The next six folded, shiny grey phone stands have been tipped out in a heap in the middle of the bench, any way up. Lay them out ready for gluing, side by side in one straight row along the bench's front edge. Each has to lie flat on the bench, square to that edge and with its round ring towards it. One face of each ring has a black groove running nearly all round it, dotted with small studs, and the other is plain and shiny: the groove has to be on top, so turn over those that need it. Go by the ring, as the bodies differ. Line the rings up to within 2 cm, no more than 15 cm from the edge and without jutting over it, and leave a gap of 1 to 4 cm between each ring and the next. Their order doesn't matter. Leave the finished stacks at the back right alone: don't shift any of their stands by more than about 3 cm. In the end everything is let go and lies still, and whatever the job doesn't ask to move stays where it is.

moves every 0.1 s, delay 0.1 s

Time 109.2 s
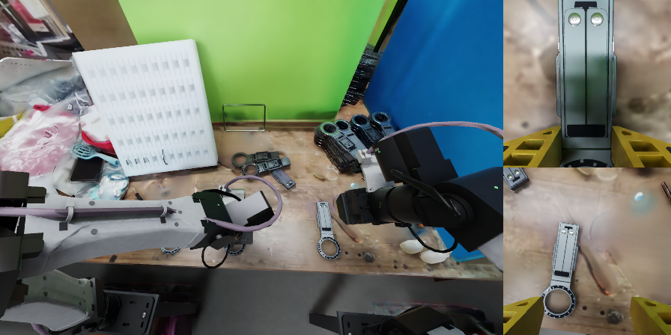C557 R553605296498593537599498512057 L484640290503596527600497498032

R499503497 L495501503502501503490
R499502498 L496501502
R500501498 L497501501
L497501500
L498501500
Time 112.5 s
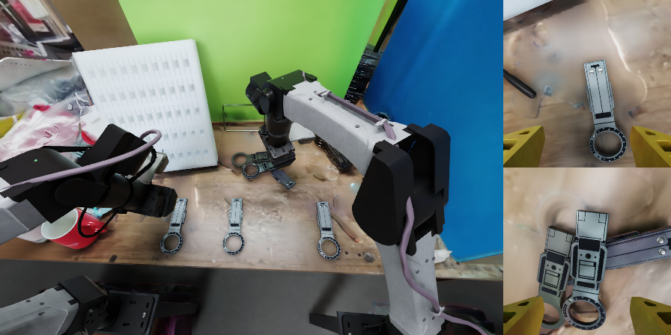C557 R515619342503598518535515408057 L438611301503595532598504479060

R502502509503502497500 L501486503503506495500
R501502507502502498500 L505488502503505495500
R501503504 L504489502502502495500
R500502502 L503489502502501496500
L503489503503501496500
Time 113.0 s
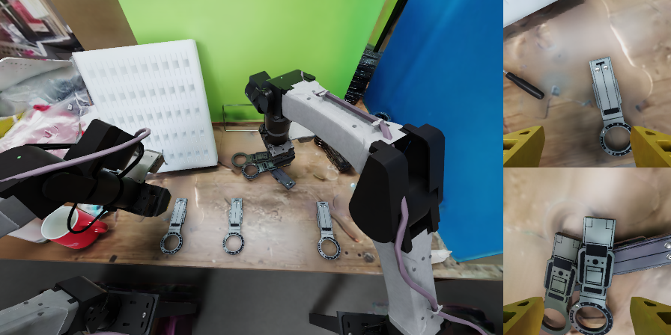C557 R516619344505598519533517407057 L436610301505595531596504473060

L503491503503500496500
L502495501502500497500
L501498501
L501499501
hold
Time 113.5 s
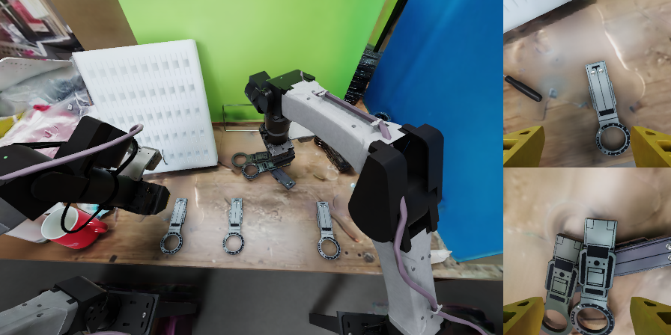C557 R516619344506598520533517407057 L436608301509594533596501472060

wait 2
R508513502498502498494
R517526505495504496494
R523536506493506494500
R525539506493507493500
R517530505496505495500
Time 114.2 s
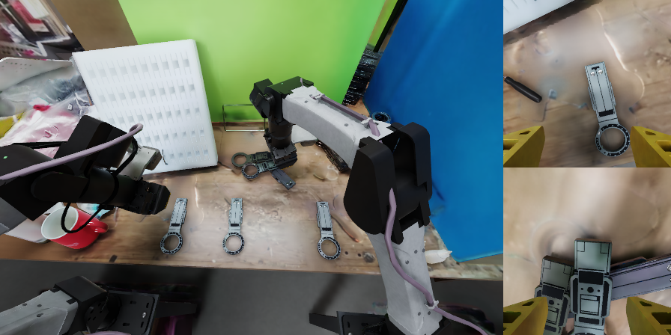C557 R521628345510599514530510405052 L437608301509594533596500472060

R509521504498503497500
R504513503
R503511503499501499500
R502507503
R502504503
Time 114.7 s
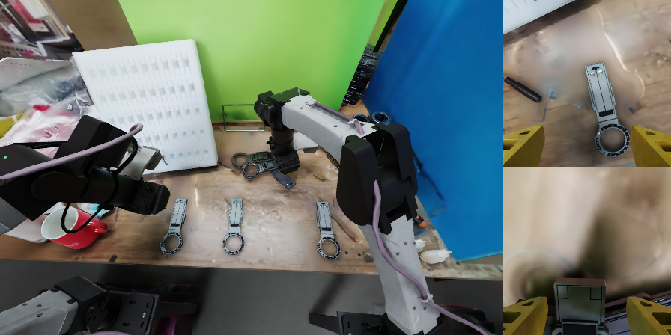C557 R524636345515599508527504404052 L437608301509594533596500472060

R501503502
R500502502
R500502502
R500502502
R500502501
hold
R500501500500500500491
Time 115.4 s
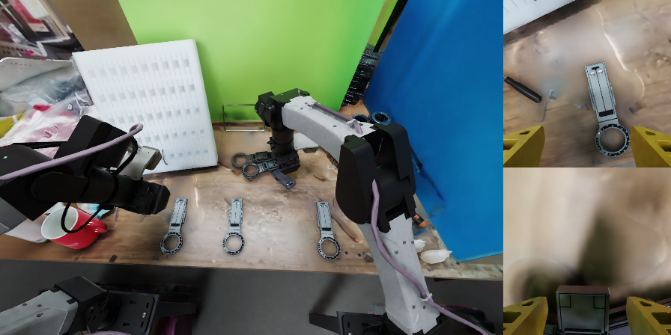C557 R525636346515599508527504404052 L437608301509594533596500472060

R501501499500500500491
R501501499500500500460
R501501499500500499460
R502502498499500499469
R502502498499500499469
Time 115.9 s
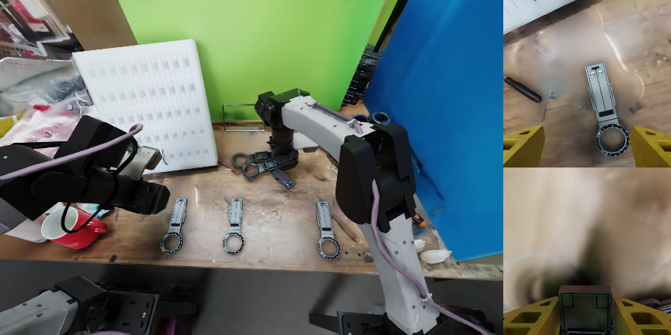C557 R524636347514599509527505404032 L437608301509594533596500472060

R501496498500500500469
R501491498501500500490
R501479498503500501490
R501467498505500503490
R495460489506485503490
R489453482506471503490
R486455481506466503490
R482464481505467502490
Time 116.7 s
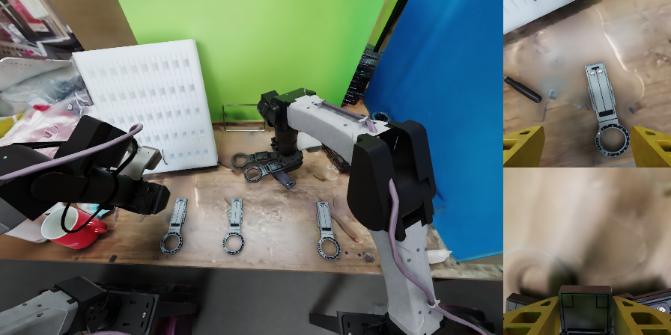C557 R525632343513598512538506408032 L437608301509594533596500472060

R485475486504477502490
R489482491502486502490
R492483496502492503490
R492481498503495504490
R493481498503496504490
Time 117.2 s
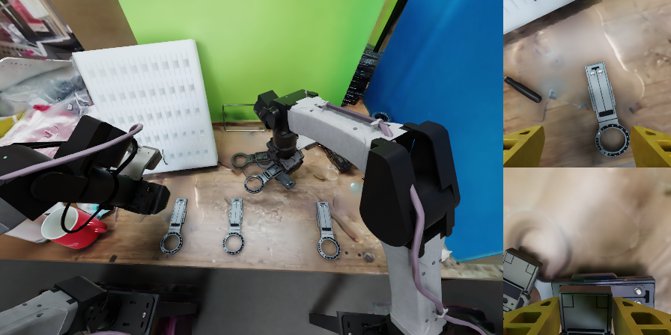C557 R522629340511598515556506417032 L437608301509594533596500472060

R493481498503496504490
R492482499503497504490
R493488499502498503490
R495495499
R498500500
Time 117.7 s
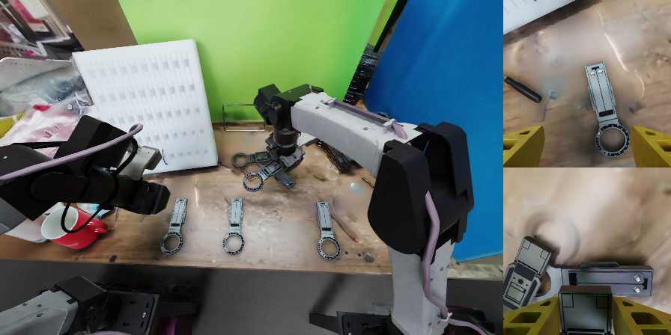C557 R521624339508598518559510420032 L437608301509594533596500472060

hold
hold
hold
R494504488500492500490
R489507476500484499490
R480509454500465498490
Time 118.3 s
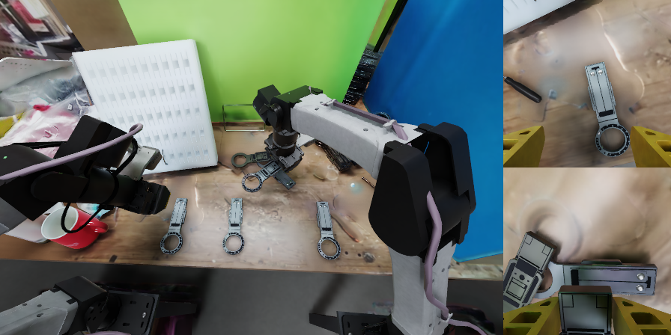C557 R519625338506598519561511422032 L437608301509594533596500472060

R473507441500450498490
R473509438500441497490
R475512442500439497490
R485521459499453496490
R493527472498468496490
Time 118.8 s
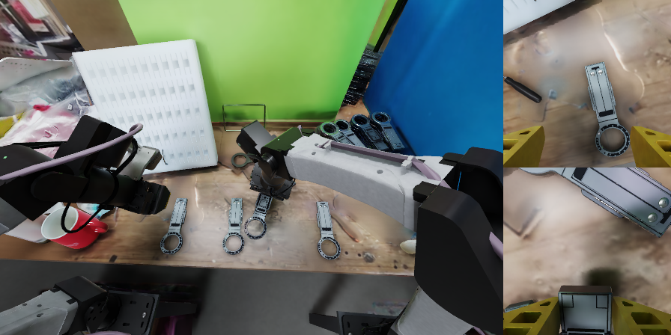C557 R507628319495597522593512467032 L437608301509594533596500472060

R499527486497483496490
R502524492495491495490
R502522495495495496490
R502525496495497495490
R501521496495499496490
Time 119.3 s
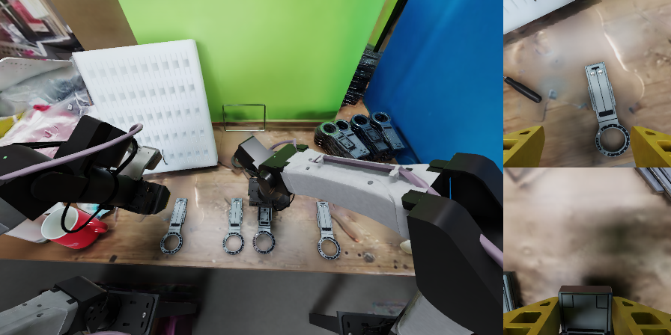C557 R504634312492598519599509493032 L437608301509594533596500472060

R501517497496500497490
R500513498497500498490
R500512499498500498490
R500512499497500498490
R500512498497500498490
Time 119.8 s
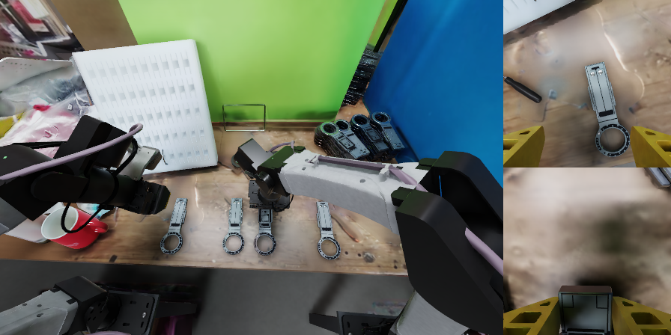C557 R505636312494598517600507493032 L437608301509594533596500472060

R499509499
R498504500
R498500501
R498499502
hold
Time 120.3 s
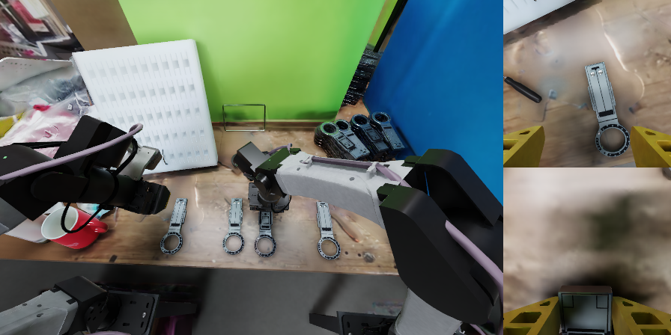C557 R505639311495599515600506493032 L437608301509594533596500472060

hold
hold
hold
R501499499500500500523
R501498499501500500523
